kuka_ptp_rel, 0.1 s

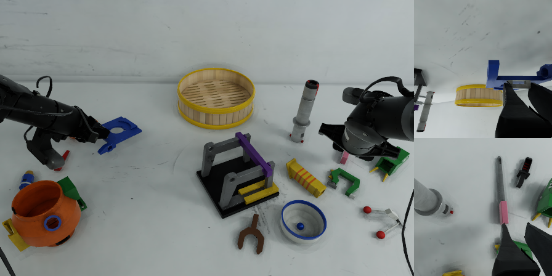R joints 9 114 -74 -46 33 76, 476 -302 70, 52 -30 -80, -51 -86 0, 28. L joints 8 120 -86 -52 42 -97, 513 253 81, 51 -44 -74, 66 75 0, 27. Camera 14 19 515, 74 -1 -67, 0 -100 1

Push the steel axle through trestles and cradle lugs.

R: PTP_REL {A1 -0.01, A2 0.06, A3 -0.02, A4 -0.05, A5 -0.02, A6 0.04}
R: GRIP(27.3)
L: GRIP(16.4)
